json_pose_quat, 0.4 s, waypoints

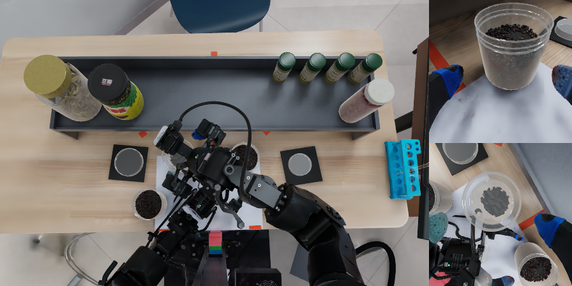R 267 69 174, 28 43 -86, 84 -54 0, 93. L 247 -49 47, 71 -67 -22, -68 -73 -1, 94. Camera 153 -7 848, 20 0 -98, -3 -100 -1
{"right": {"position": [0.267, 0.069, 0.174], "rotation": [0.126, -0.845, -0.464, -0.233], "gripper": 0.093}, "left": {"position": [0.247, -0.049, 0.047], "rotation": [0.226, 0.724, -0.290, 0.583], "gripper": 0.094}}

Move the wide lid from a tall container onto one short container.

{"right": {"position": [0.274, 0.084, 0.140], "rotation": [0.125, -0.844, -0.468, -0.230], "gripper": 0.094}, "left": {"position": [0.270, -0.076, 0.041], "rotation": [0.227, 0.722, -0.290, 0.586], "gripper": 0.095}}
